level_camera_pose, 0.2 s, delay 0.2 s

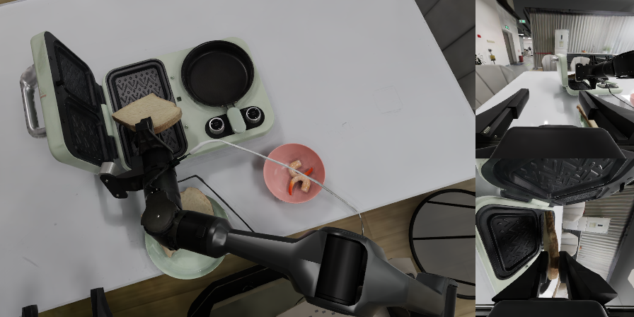R -164 620 235, -27 40 87, -12 -92 38, 14. L -266 577 -72, -25 5 97, 97 2 25, 84. Camera 763, 1 96 27, 100 -1 0
R459655309473540587488408538014 L434644232475505597597502525084

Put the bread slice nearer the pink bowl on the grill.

R459655309471540587489408538028
